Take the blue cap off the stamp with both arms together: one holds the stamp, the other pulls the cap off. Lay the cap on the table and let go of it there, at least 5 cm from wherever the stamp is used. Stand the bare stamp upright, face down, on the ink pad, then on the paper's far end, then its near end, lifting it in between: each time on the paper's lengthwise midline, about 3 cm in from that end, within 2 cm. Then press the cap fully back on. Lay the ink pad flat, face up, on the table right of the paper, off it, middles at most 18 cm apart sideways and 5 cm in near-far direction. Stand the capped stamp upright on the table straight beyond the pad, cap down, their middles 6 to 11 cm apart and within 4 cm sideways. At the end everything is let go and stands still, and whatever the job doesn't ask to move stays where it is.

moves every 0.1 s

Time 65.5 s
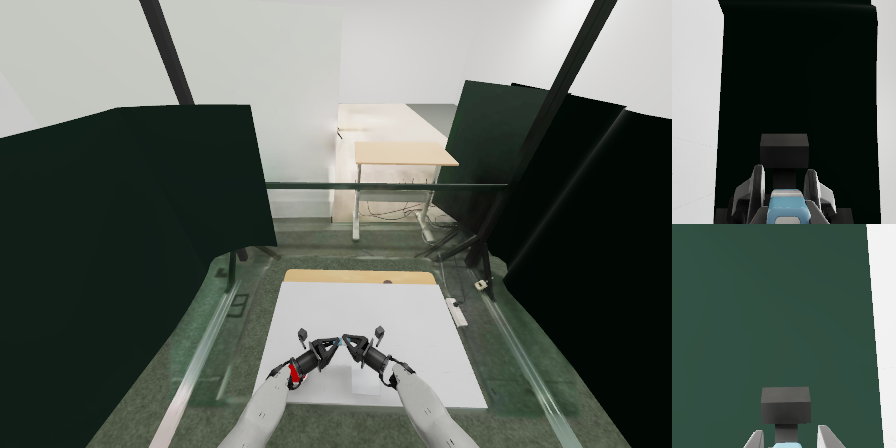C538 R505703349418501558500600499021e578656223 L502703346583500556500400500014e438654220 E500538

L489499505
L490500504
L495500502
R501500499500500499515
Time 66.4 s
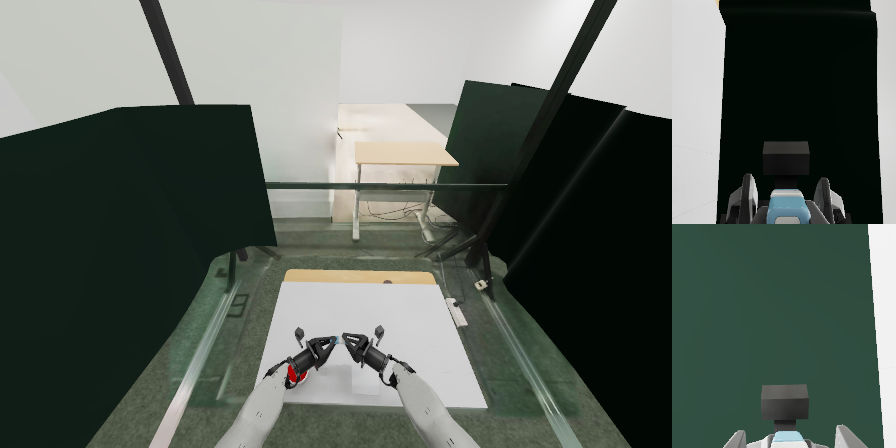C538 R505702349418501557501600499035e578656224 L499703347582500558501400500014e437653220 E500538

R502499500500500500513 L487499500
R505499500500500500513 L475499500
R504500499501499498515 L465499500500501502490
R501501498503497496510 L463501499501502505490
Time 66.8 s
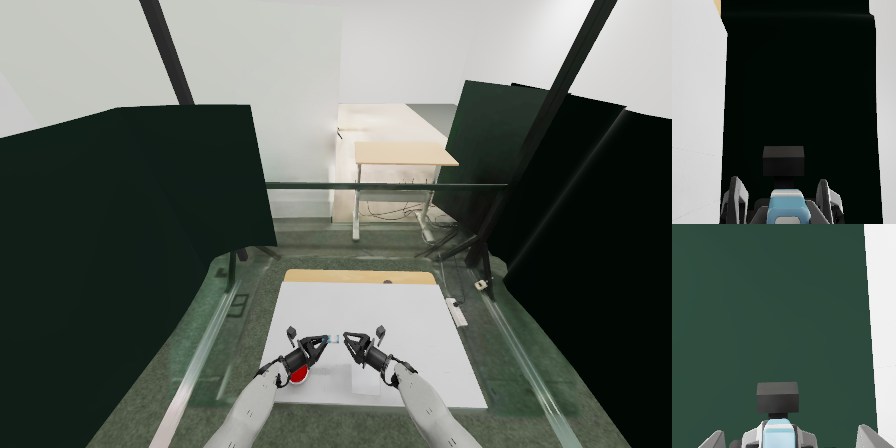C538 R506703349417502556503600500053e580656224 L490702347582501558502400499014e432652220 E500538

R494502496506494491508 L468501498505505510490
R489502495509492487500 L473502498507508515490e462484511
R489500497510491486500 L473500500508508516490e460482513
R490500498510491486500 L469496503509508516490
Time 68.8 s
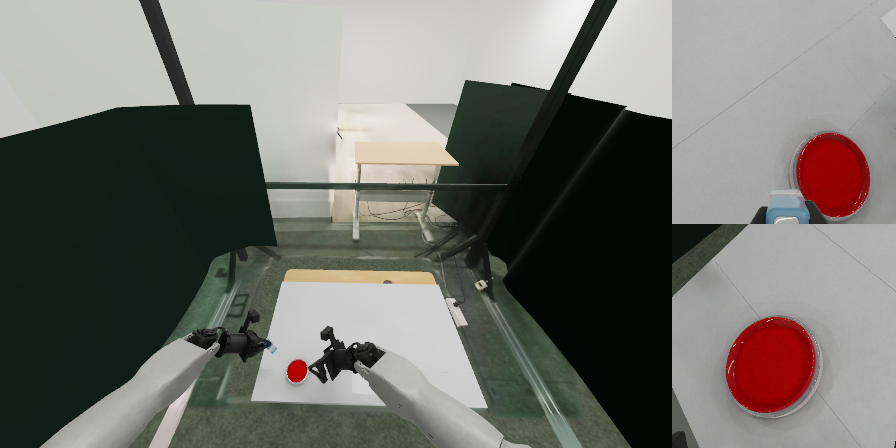C538 R481714334428566522555536576081e592650245 L439705344566568530565467432014e385621230 E500538

R486499497509491486500 L473497500508508516490
R485499497509491486500 L473496501508508516490e488486497
R484498498510490487506 L474497500508508515490e489487497
R485498498509491488506 L476498500508507514490
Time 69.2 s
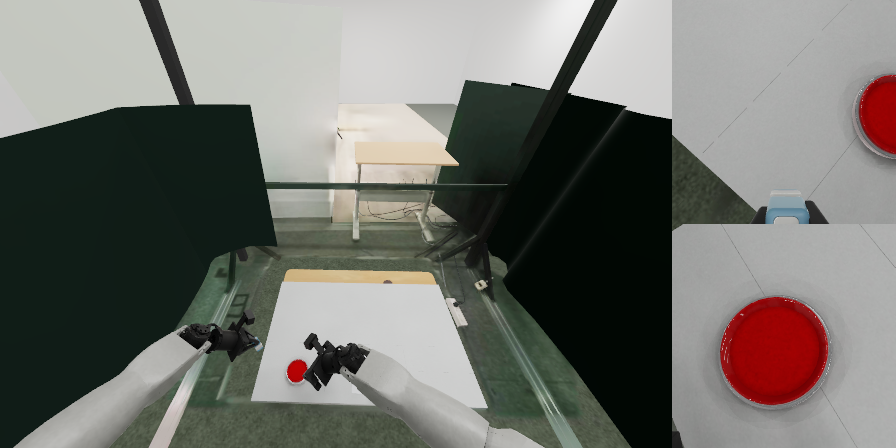C538 R477717331440577521549514586086e590648251 L429704344554578532562489422014e380616230 E500538

R490496501506495493500 L486500497504505509490
R490498500506495493500 L489498499503504507490
R490504498507493490500 L490498501504503506490
R492502498504495494500 L494497501503502504490
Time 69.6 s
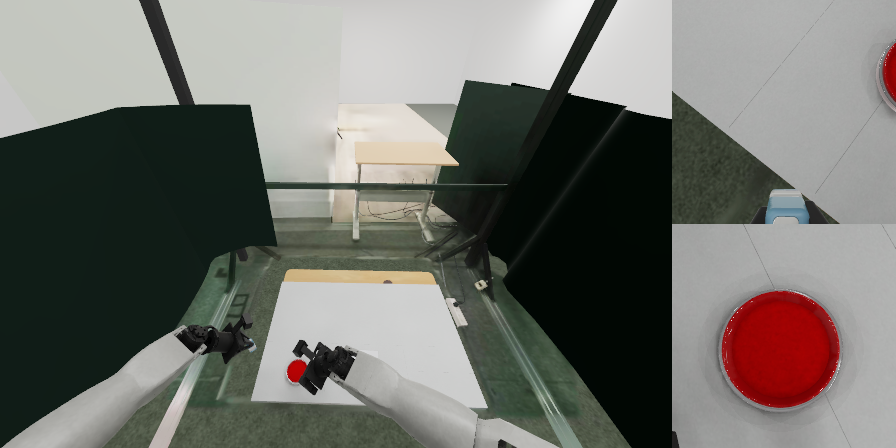C538 R473718329447582523542502591087e588647255 L425705344548581533559499419014e378613230 E500538

R494500503 L497499500
R498504503
R500507502501500499500
R499506501
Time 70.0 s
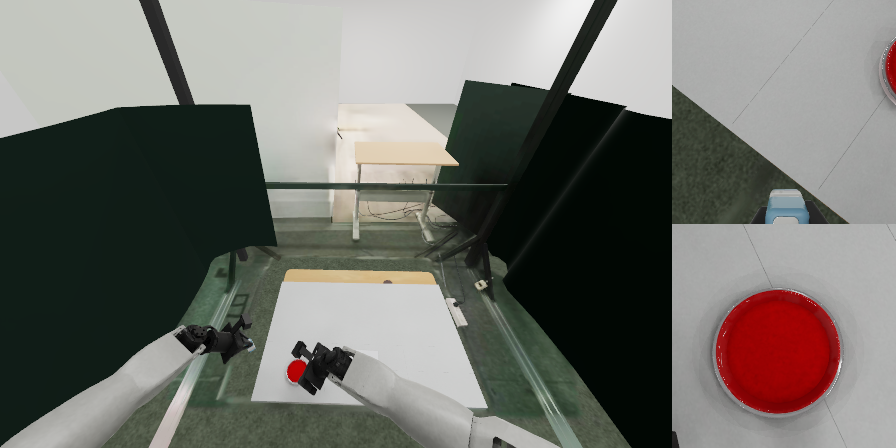C538 R473720330448582524542500591087e587647255 L424705344547581533558499419014e377613229 E500538

R496504500
R496504500
R498504501e499497505
R498501500e500497505
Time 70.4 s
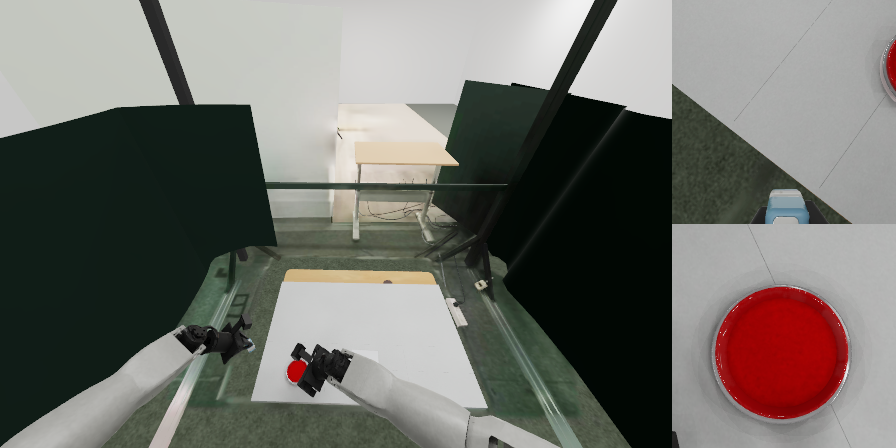C538 R472723329448582524541500591087e586647256 L424705344547582533558500419014e377613229 E500538

R499498502
R499497503
R499497503
R499497502
R499497502
R499497502
R499497501
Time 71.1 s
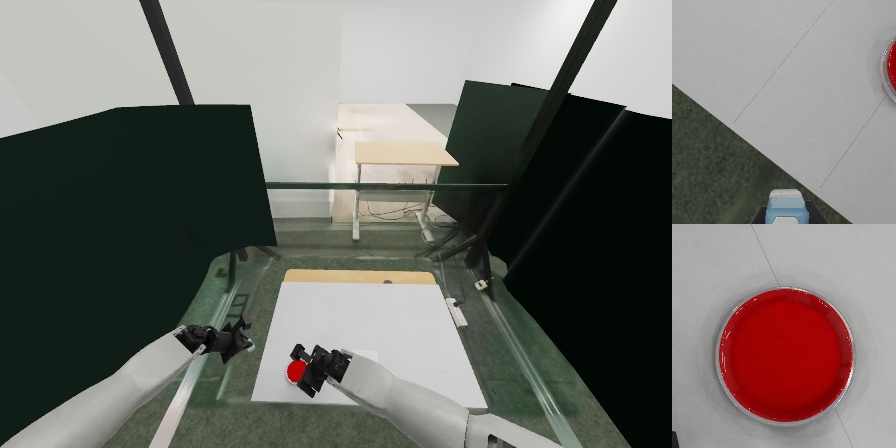C538 R472723329448582524541500591087e586647257 L424705344547582534558500419014e377613230 E500538

R500498501
hold
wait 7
R496509501 L508499512
R492519502 L517498524
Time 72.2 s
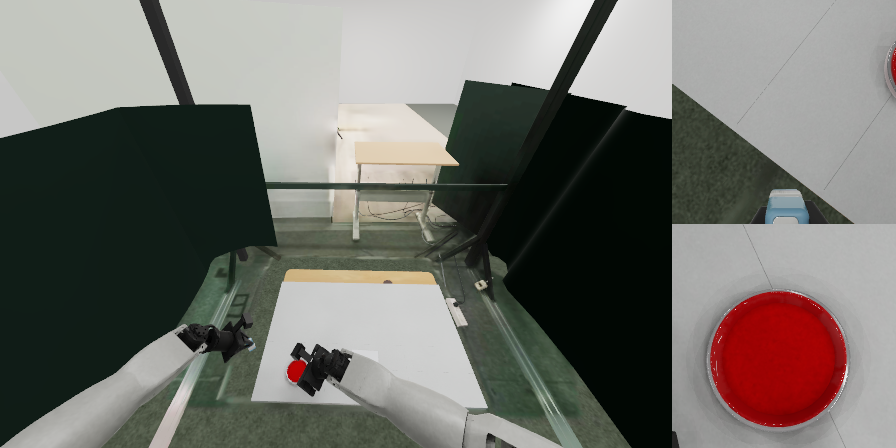C538 R472725331448582524542500591087e584647257 L425705346546582534558500419014e379614231 E500538

R491518500 L519496526
R488514499 L522496527
R489514500 L520498526
R491513502 L514500524
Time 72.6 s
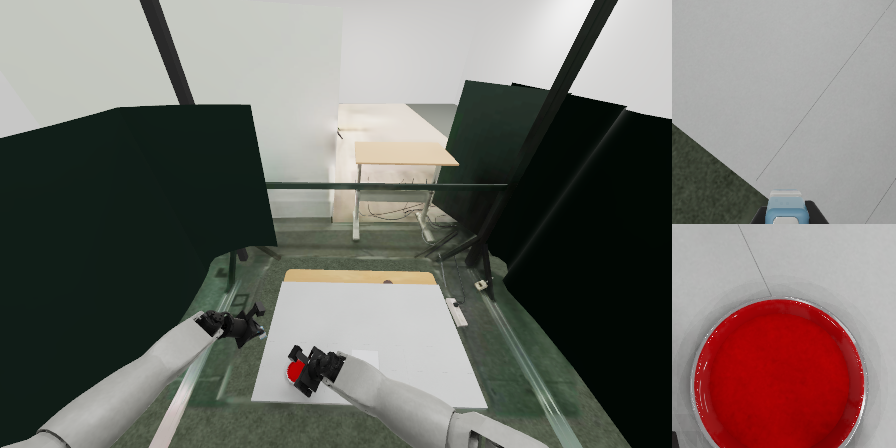C538 R468732332448582524542500591087e578647258 L432705356546582534558501419014e385619239 E500538

R491509502 L516497521
R491506502 L513498516
R491504502 L509499512
R492503501 L507499510
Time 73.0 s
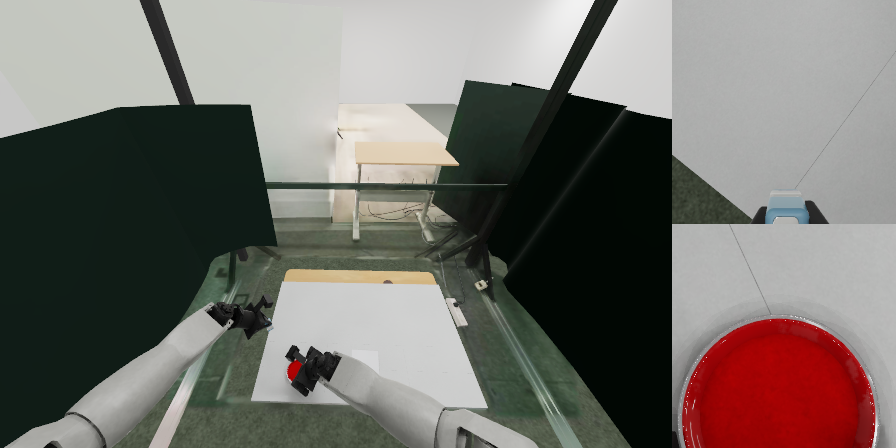C538 R466734333448582524542500591087e574647259 L437704363547581534558501419014e389621244 E500538

R495502500 L506499507
R495502500 L503499503
R494501501
R492501502
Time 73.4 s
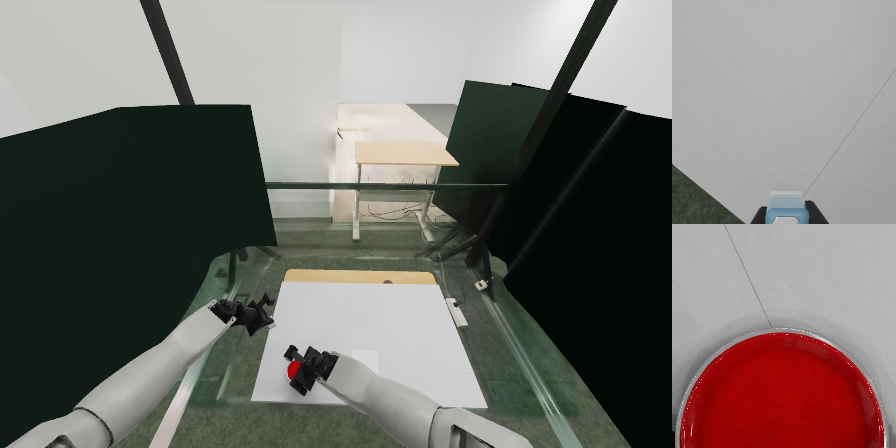C538 R464735334448582524542500591087e571647259 L438704364547581534558501419014e390622246 E500538

R491500502
R492500501
R495500500
R498500499
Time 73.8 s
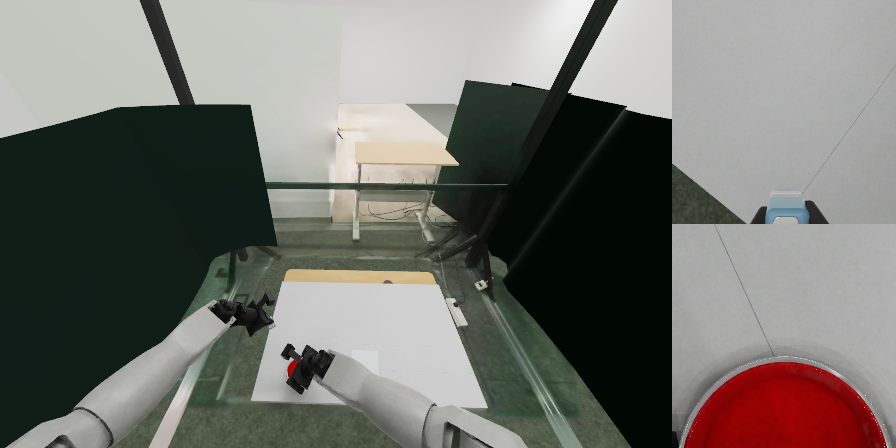C538 R461735335448582524542500591087e568646260 L438704364547581534558500419014e390622246 E500538

hold
hold
hold
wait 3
R500499499500500499496
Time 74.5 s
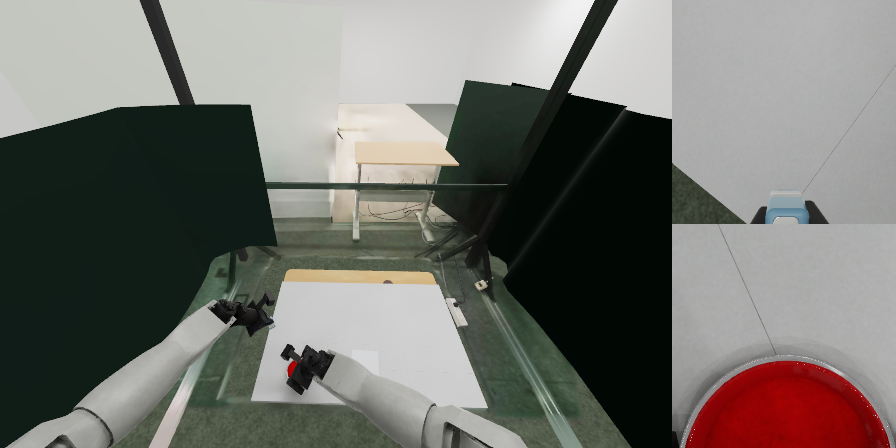C538 R461736334448582524542500591087e568646260 L438704364547581534558500419014e390622246 E500538

hold
R500499500500500500493
hold
R500499500500500500488
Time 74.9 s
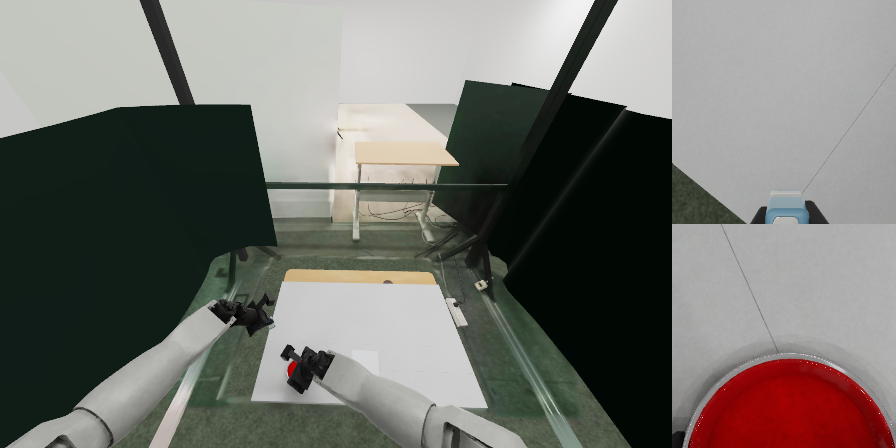C538 R461736334448582524542500591080e568646260 L438704364547581534558500419014e390622246 E500538

R501499500500500500488
R500496500500500500489
R500495500500500500489
R502482501500500500489
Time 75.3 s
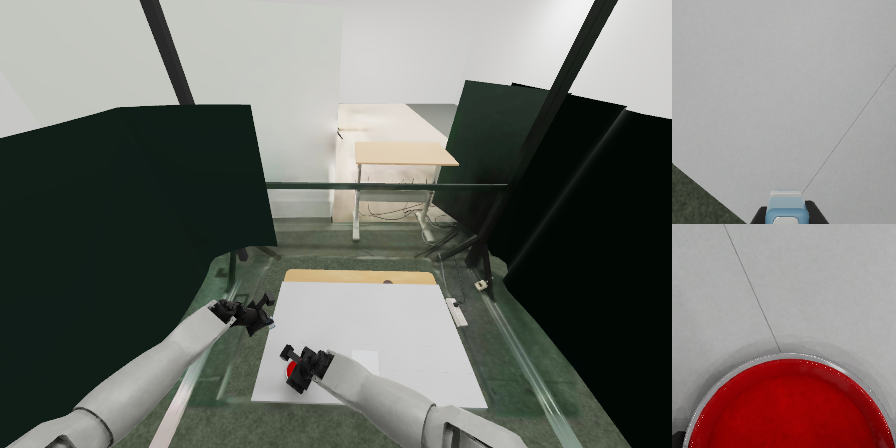C538 R461734333448582524541500591080e569646260 L438704364547581534558500419014e390622246 E500538

R504470501
R519475502500503500490 L500499500
R533485504500505500490 L501500500
R531496501500504500490
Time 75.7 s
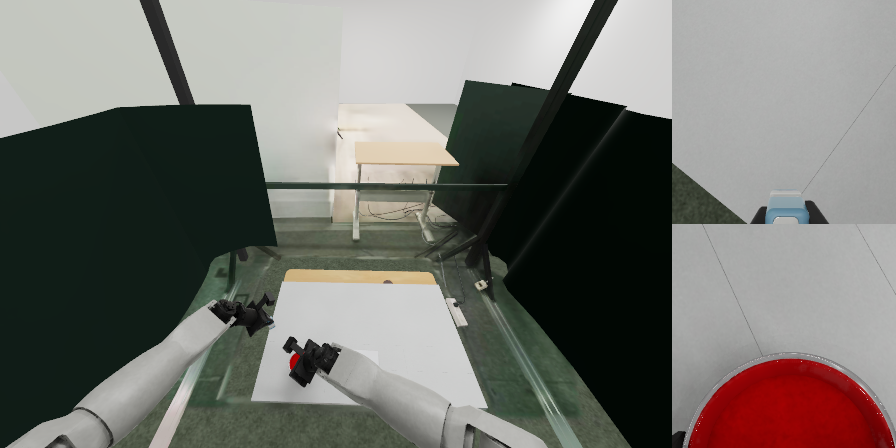C538 R467724336448581527544498590080e578646259 L438704364547581534558500419014e390622246 E500538

R534505496499504499490 L510500500
R535504496499505500490 L520500499
R537500497499506501490 L526500499
R541501500499506500490 L529499498
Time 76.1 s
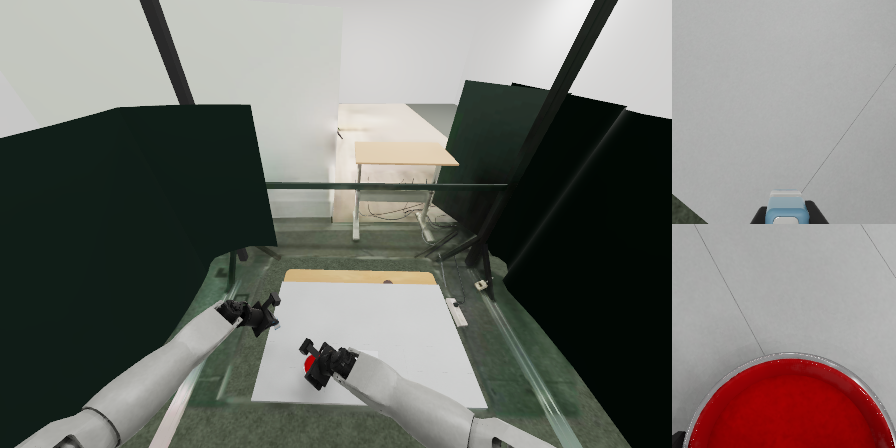C538 R480725335451582529550499587080e588647254 L444705364547582534558500419014e392624246 E500538

R543503500499506499490 L527500498
R542502500500506499490 L525500498
R540501498499506500490 L525500498
R540502497499505500490 L526500498
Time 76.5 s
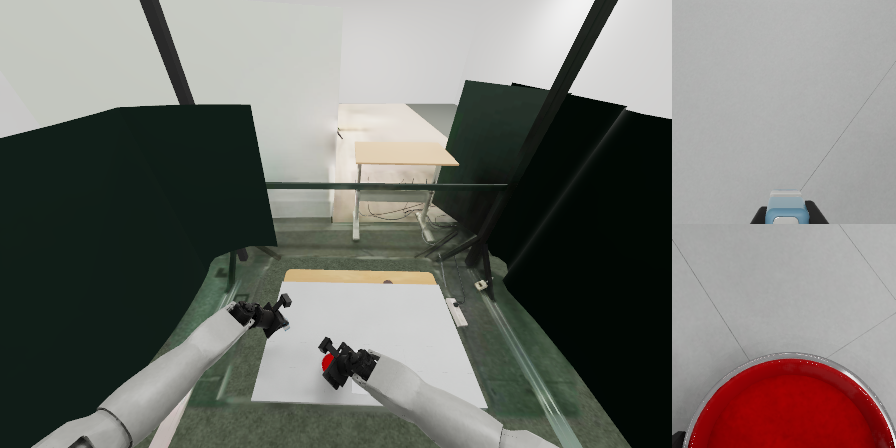C538 R496726335454582533556499583080e598647249 L453705363547582534558500419014e395626247 E500538

R540502498499505500490 L526500498
R540502499500506500490 L526500498
R540501500500506500490 L527499498
R540501498499505500490 L526499498
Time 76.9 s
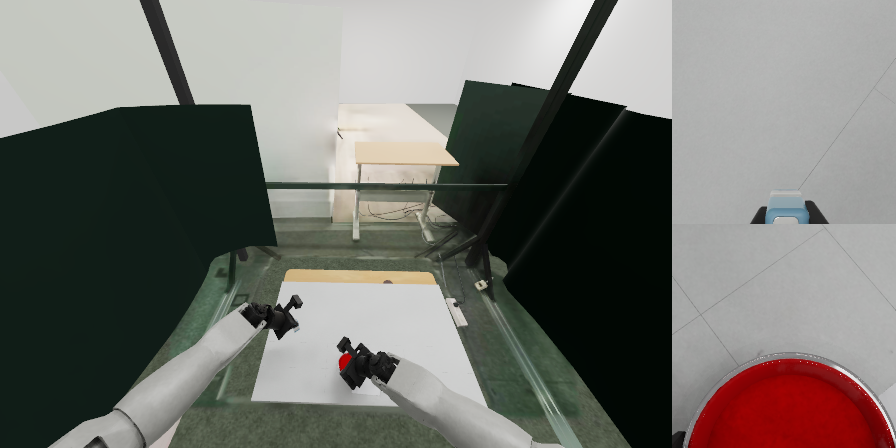C538 R511726336456582536562499578080e608645244 L463706362547582534558500419014e399629247 E500538

R540501498499505500490 L526500498
R540500500500506500490 L526500499
R540501499500506500490 L526499498
R539501498500505501490 L527499498
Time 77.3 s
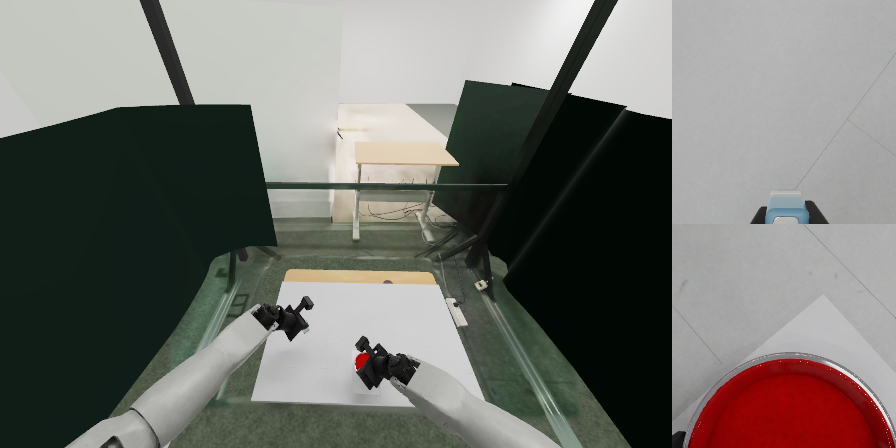C538 R526726336459582540568499573080e616643239 L472707362547582533558500419014e403632248 E500538

R540502498500505500490 L526499499
R541501499499506500490e516494482 L526499499
R540500499499506500490e515494482 L527498498
R538501496500505500490 L526498499
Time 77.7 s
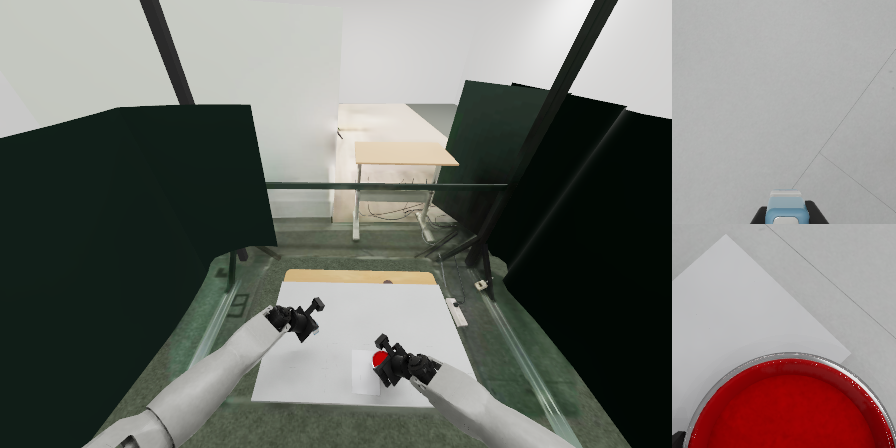C538 R541726338462582543574498567080e622641233 L481708361547582533558500419014e408635249 E500538

R538502495500505500490 L526499499
R539505496499506500490 L530499499e519510501
R540506500499506500490 L535499498
R525504499500503500490 L527498498
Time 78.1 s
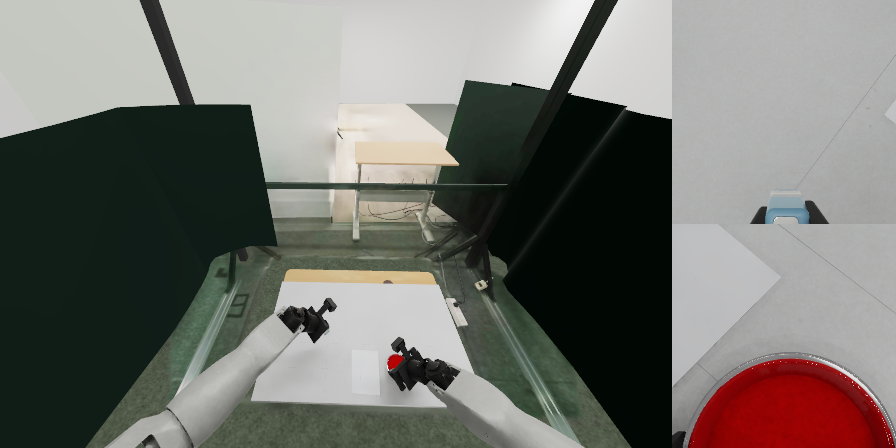C538 R555728336465582545578499562080e628638229 L492708360547582534558500419014e414638250 E500538

R513509499 L528499496
R507516499500501500490 L529500498
R502510500 L520499500
R500508499 L524498498
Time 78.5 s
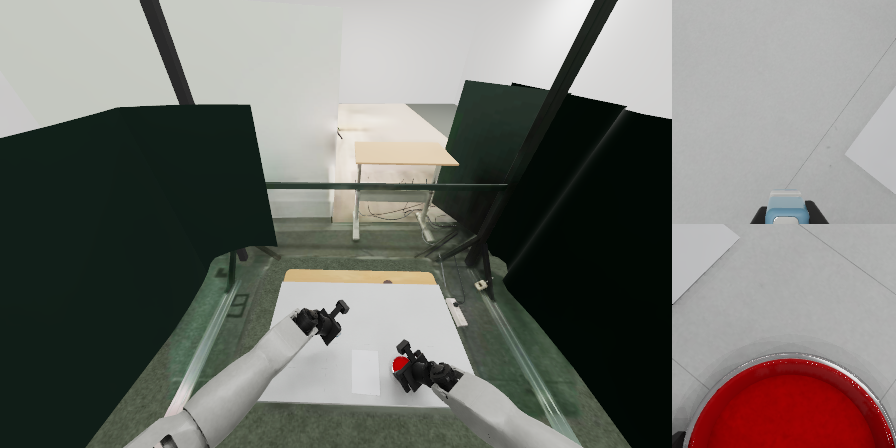C538 R559733336466582546579499561080e628639229 L502708359548581533558499418014e420641251 E500538

R498505500 L522499499
R498505501 L520499501
R499503501 L514498501
R499501501 L512498501
